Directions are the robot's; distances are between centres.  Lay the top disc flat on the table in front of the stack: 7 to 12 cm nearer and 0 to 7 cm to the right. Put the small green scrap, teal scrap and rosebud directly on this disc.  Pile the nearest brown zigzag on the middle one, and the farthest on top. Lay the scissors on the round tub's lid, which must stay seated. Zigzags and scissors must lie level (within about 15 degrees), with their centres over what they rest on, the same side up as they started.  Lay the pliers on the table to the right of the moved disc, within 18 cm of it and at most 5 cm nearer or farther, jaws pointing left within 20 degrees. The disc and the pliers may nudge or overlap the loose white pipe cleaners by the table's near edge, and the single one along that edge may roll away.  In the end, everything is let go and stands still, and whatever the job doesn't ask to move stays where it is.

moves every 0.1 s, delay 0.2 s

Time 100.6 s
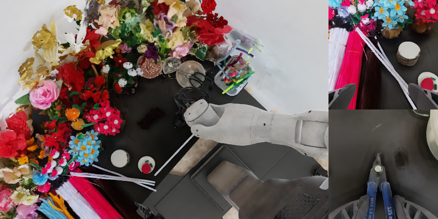C586 R515816277482596521575500567029e593714255 L470777195451571551572500569061e504672111

R500500500500500500472
R500495500
R500490500
R501479500
R503470501
R501479501
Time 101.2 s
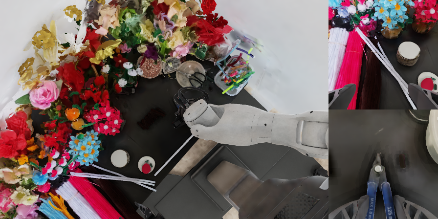C586 R515811277482596521574499567029e594714255 L470777195451571551572500569061e504672111

R501494500
R504501500
R503501500
R503501500
R502501500
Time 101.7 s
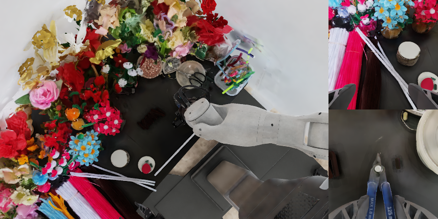C586 R514806277481596521574500567029e597714254 L470777195451571551572500569061e504672111

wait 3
R500500498500496500490
R499500496500492500490
R495500493500487501490
R492499492500483501490
R493498492501481500490
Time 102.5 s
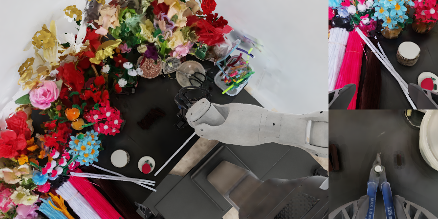C586 R515807275480596518567501574029e599714256 L470777195451571551572500569061e504672111

R492498491501481501490
R492498490500481501490
R493498491501481500490
R492498491501481501490
R492498490500480501490e493492527
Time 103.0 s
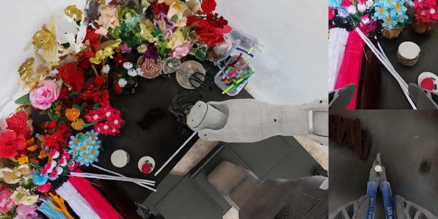C586 R512807270475596510539500592029e599712265 L470777195451571551572500569061e504672111

R493499491501480500490e490491528
R493499492501481500490
R493499491501481500490
R494499492501481500490
R494499491501480501490
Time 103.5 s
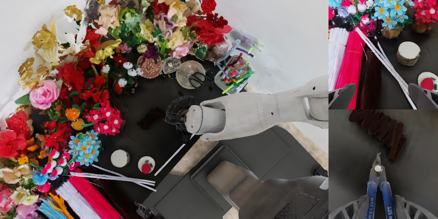C586 R510806264473596501506501600029e595709276 L470777195451571551572500569061e504672111

R494500492501480500490
R494500492501481500490
R493499492501481501490
R493499491501481501490e479487517
R494499493501481500490e478487516
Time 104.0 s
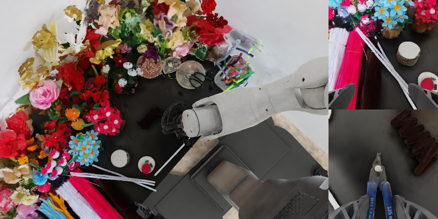C586 R508806258474596491472501596029e587704284 L470777195451571551572500569061e504672111

R493499493501480500490
R492499491501481501490
R493499491500481501490
R494499492500481500490
R494500495501481500490
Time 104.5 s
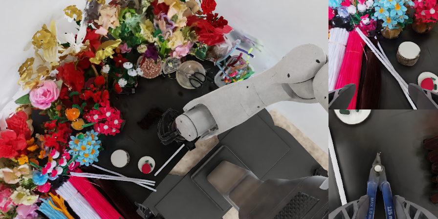C586 R506806253478596483442501581029e578699289 L470777195451571551572500569061e504672111

R495500496501482501490
R496506496501488501490
R495511495501494500490
R497509495
R499508497
